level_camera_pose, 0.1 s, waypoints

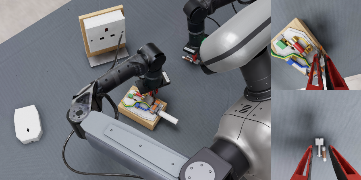R 243 1094 765, 16 98 -13, -61 -1 -79, 31. L 64 1048 574, 7 100 4, 93 -8 36, 12. Camera 1132, 0 87 49, 100 0 0
R561774441516598487439499421031 L516762394507600504593492536012

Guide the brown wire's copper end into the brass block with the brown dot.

R561774441516598487439500421030 L516764394507600503593492536012
